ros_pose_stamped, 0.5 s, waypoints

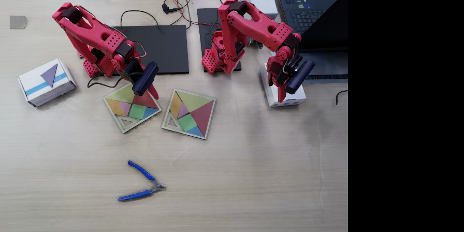R 100 -37 51, 14 21 -97, -67 -70 -25, 46. L 117 315 80, 12 16 -98, -97 -17 -15, 53. Camera 388 24 622, -34 2 -94, 4 100 1
right_pose: {position: {x: 0.1002, y: -0.0370, z: 0.0506}, orientation: {x: -0.920, y: 0.370, z: -0.029, w: 0.124}}
right_gripper: {position: 0.0463}
left_pose: {position: {x: 0.1169, y: 0.3145, z: 0.0798}, orientation: {x: -0.765, y: 0.636, z: 0.006, w: 0.101}}
left_gripper: {position: 0.0525}

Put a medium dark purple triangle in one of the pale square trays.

right_pose: {position: {x: 0.0918, y: -0.0272, z: 0.0494}, orientation: {x: -0.869, y: 0.472, z: -0.005, w: 0.149}}
right_gripper: {position: 0.0467}
left_pose: {position: {x: 0.0613, y: 0.3573, z: 0.0718}, orientation: {x: -0.736, y: 0.676, z: 0.017, w: 0.014}}
left_gripper: {position: 0.0531}
